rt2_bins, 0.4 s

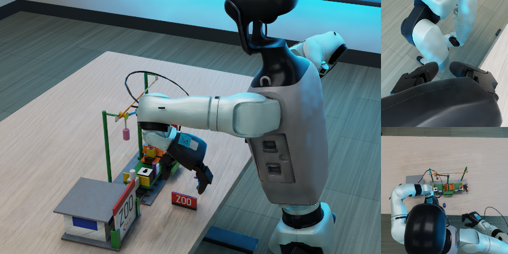R 66 -182 59, -39 53 -76, 81 59 0, 18, tips -10 69 125, -9 94 123, -47 42 56. L 190 62 74, 14 2 -99, -99 -2 -14, 75, tips 16 35 127, 18 122 132, 46 40 54. Camera -291 1056 861, 37 -79 -50, -91 -42 0

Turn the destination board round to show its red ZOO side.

0 128 128 128 128 128 128 191 128 128 128 128 128 128 128 128 128 129 127 110 128 129 127 35 128 128 128 128 128 128 128 128 128
